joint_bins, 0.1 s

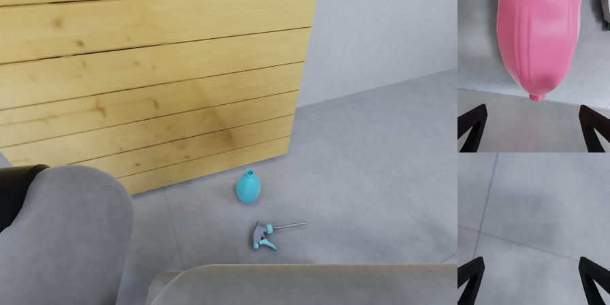R joints -10 44 36 -34 20 50 -19, 260 -682 68, 18 -22 -96, -78 -62 0, 89. L joints -3 99 -77 -71 16 -20 -6, 6 613 113, -6 11 -99, -85 -53 -1, 88. Torso joints 16. Base. Camera 64 62 732, 70 -1 -71, -1 -100 0

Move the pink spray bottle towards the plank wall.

128 128 128 128 128 128 128 252 128 128 128 128 128 128 128 250 128 128 128 128
